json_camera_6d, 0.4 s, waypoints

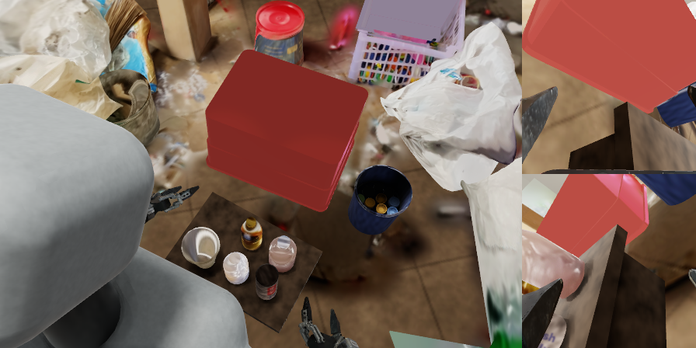R 142 313 1086, -1 -77 64, 68 46 57, 101. L -192 35 1210, 73 -43 54, 59 -3 -81, 101. Camera 1253, 0 -48 -88
{"right": {"position": [0.142, 0.313, 1.086], "rotation": [0.734, -0.440, -0.518, 0.679, 0.460, 0.572], "gripper": 0.101}, "left": {"position": [-0.192, 0.035, 1.210], "rotation": [-0.358, -0.905, -0.231, 0.586, -0.026, -0.810], "gripper": 0.101}}

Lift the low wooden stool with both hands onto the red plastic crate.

{"right": {"position": [0.103, 0.365, 1.071], "rotation": [0.917, -0.363, -0.167, 0.334, 0.466, 0.819], "gripper": 0.101}, "left": {"position": [-0.190, 0.057, 1.231], "rotation": [-0.492, -0.862, 0.127, 0.266, -0.287, -0.920], "gripper": 0.101}}
